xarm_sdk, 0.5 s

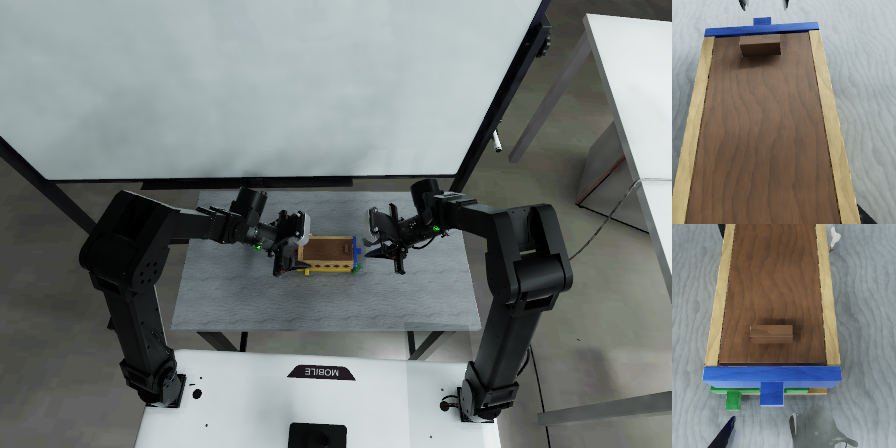R 320 -97 27, -5 74 -67, 100 5 -2, 23. L 317 49 8, 3 -81 -59, -100 -4 0, 72. Camera -86 -24 817, 51 1 -86, 4 -100 1
right.set_servo_cartesian([320.2, -97.5, 26.7, -178.0, -47.5, 91.3])
right.set_gripper_position(225)
left.set_servo_cartesian([316.8, 49.1, 8.1, 179.9, -53.7, -87.7])
left.set_gripper_position(709)

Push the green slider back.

right.set_servo_cartesian([278.9, -95.2, -4.3, -178.5, -47.6, 92.3])
right.set_gripper_position(0)
left.set_servo_cartesian([316.3, 52.0, 5.2, 179.0, -53.0, -86.5])
left.set_gripper_position(595)
